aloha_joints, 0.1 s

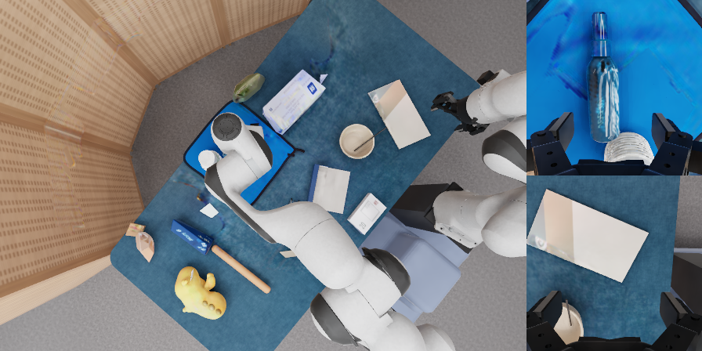R joints -9 -42 -10 -162 -10 122 33, 304 -359 255, 3 -3 -100, -100 -1 -3, 85. L joints -13 46 3 -75 -1 120 78, 727 105 119, -1 2 -100, -72 70 2, 66. Camera 569 161 1167, 3 -4 -100, -76 -65 0
[-0.227, 0.802, 0.044, -1.309, -0.019, 2.098, 1.366, 0.78, -0.154, -0.741, -0.171, -2.830, -0.166, 2.133, 0.573, 1.00]

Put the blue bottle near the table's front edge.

[-0.222, 0.825, 0.038, -1.256, -0.034, 2.079, 1.365, 0.78, -0.185, -0.627, -0.276, -2.670, -0.186, 2.059, 0.438, 1.00]
